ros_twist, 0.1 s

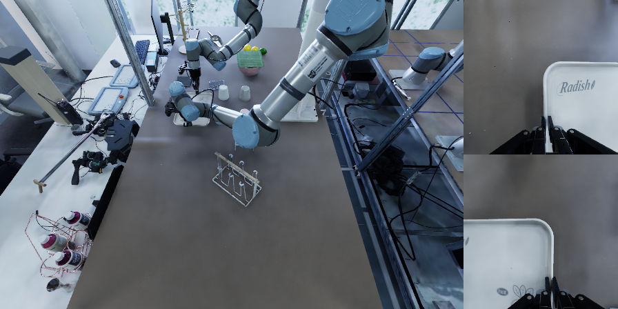R 664 -66 69, 0 20 -98, -1 -98 -20, 8. L 668 236 69, -1 -20 -98, -2 -98 20, 9. Camera 376 1125 1004, 3 -58 -81, -100 -4 -1

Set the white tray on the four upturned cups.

right_twist: {linear: {x: -0.119, y: -0.034, z: 0.137}, angular: {x: 0.00, y: 0.00, z: 0.00}}
right_gripper: {position: 0.000}
left_twist: {linear: {x: -0.121, y: -0.034, z: 0.137}, angular: {x: 0.00, y: 0.00, z: 0.00}}
left_gripper: {position: 0.000}
